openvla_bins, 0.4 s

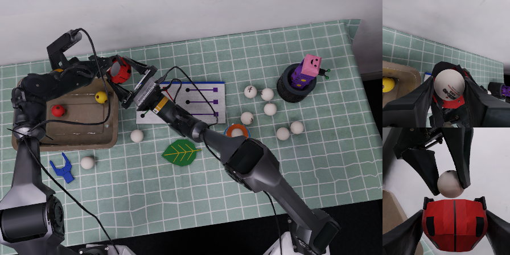R -196 -155 880, -76 -64 -12, 63 -70 -33, 70. L -232 -163 840, 44 -42 80, 78 -27 -57, 39. Camera 1002, 0 -23 -97

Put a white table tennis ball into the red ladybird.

128 128 128 128 128 128 150 133 130 136 128 127 127 88
